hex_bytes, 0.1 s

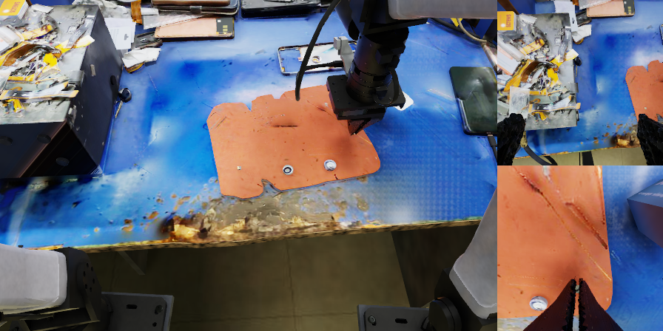R 157 507 391, 0 100 0, 100 0 9, 6. L -256 227 373, 4 87 49, 100 -1 -5, 94. Camera 545, -3 85 53, 100 3 0

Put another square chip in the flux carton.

86586C77780580A71DFD3800800800800800800000
